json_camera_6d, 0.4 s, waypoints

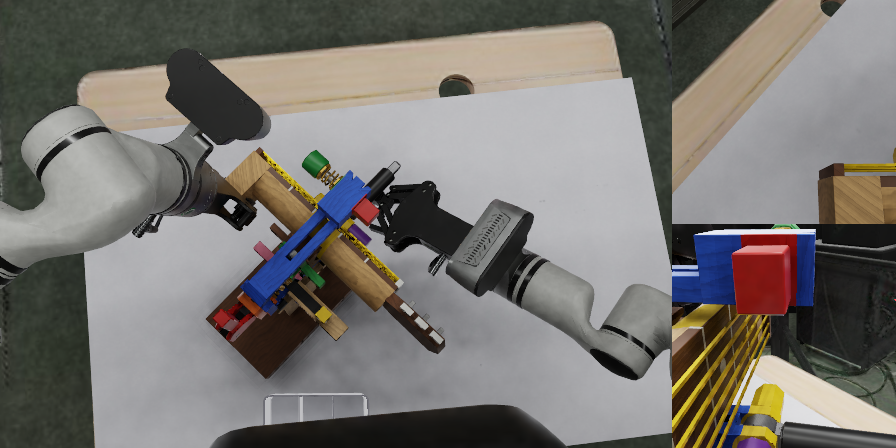R 47 -34 899, -74 -44 50, 58 -80 15, 0. L -112 -31 824, 17 2 98, 72 68 -14, 26. Camera 1018, 0 -19 -98
{"right": {"position": [0.047, -0.034, 0.899], "rotation": [-0.334, -0.405, -0.851, 0.581, -0.800, 0.153], "gripper": 0.000}, "left": {"position": [-0.112, -0.031, 0.824], "rotation": [0.670, -0.736, -0.101, 0.722, 0.677, -0.144], "gripper": 0.026}}

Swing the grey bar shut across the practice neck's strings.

{"right": {"position": [0.049, -0.044, 0.872], "rotation": [-0.332, -0.405, -0.852, 0.582, -0.799, 0.154], "gripper": 0.000}, "left": {"position": [-0.112, -0.031, 0.824], "rotation": [0.670, -0.735, -0.101, 0.721, 0.678, -0.144], "gripper": 0.000}}
